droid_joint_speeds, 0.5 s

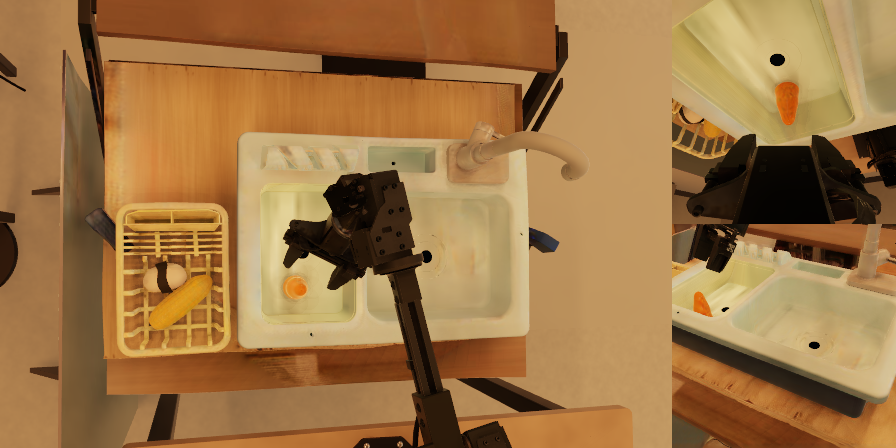R joints 14 29 -24 20 111 42, 321 135 132, -51 21 -83, -42 -90 3, 49. Camera 342 260 796, 4 -22 -97, 2 -98 22

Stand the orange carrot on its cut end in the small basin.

[0.00, 0.00, -0.01, 0.00, 0.01, 0.00, 0.11]
